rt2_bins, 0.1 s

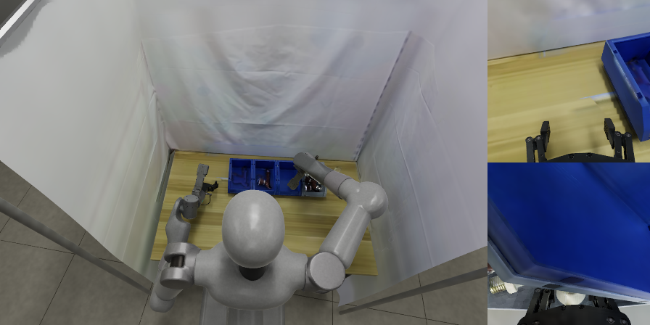R 588 -326 54, 38 -42 -83, 72 69 -2, 37. L 458 218 89, 80 -12 -58, -15 -99 0, 70. Camera -190 33 1282, 55 1 -84, 7 -100 3

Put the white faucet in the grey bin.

0 128 128 128 128 129 128 67 128 128 128 128 128 128 0
